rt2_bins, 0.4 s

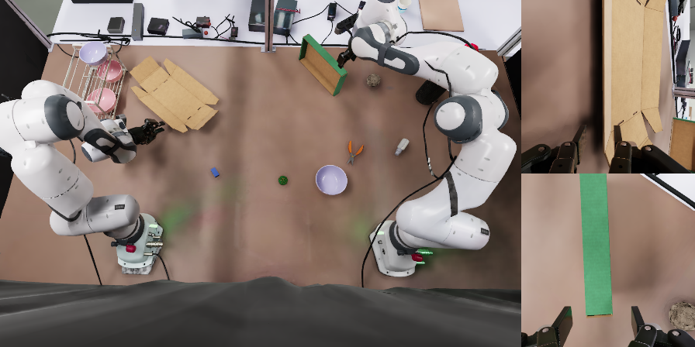R 722 -332 210, 11 7 -99, 59 -80 1, 66. L 473 500 49, 65 -53 -54, 42 -34 84, 33. Camera -147 4 1219, 32 2 -95, 3 -100 -1

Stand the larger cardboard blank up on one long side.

0 128 128 128 128 128 128 62 145 127 125 128 128 128 161
